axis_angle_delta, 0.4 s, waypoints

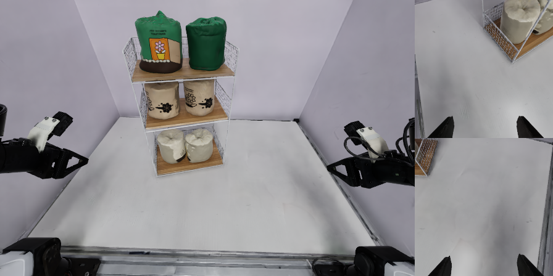R 211 -360 244, 68 21 -70, 32 -95 3, 63. L 207 365 252, 66 -23 -71, -33 -94 0, 63. Camera -87 6 590, 76 0 -66, 2 -100 2

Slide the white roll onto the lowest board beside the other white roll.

right position: -0.3 -1.4 0.8; rotation: 0.17 0.34 -0.93 5.3; gripper: 6.4
left position: 0.0 0.0 0.0; rotation: 0.56 -0.68 0.48 0.1; gripper: 6.3
